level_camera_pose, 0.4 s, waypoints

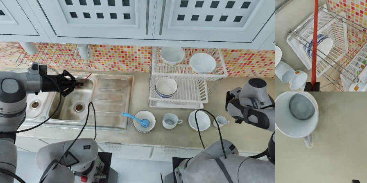R 609 958 400, 20 98 -6, 35 -2 94, 88. L -295 655 451, 75 55 36, 23 -73 65, 5. Camera 1105, -1 85 52, 100 2 0
R652739350520598494535498594088 L426664363575555536523427565005

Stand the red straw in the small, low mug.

R654738350515599495535500594088 L444665358578559521523441578000
